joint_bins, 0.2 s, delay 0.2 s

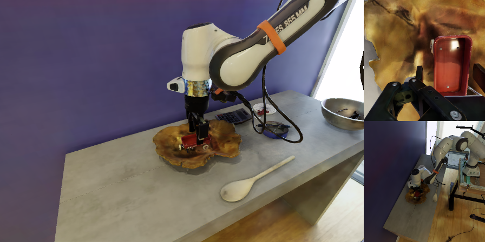R joints 26 53 18 -81 -20 132 -27, 554 469 59, 1 0 -100, -98 21 -1, 72. Camera 146 739 442, 74 -39 -54, -49 -87 -4

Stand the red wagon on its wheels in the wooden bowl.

126 120 131 129 129 119 127 207
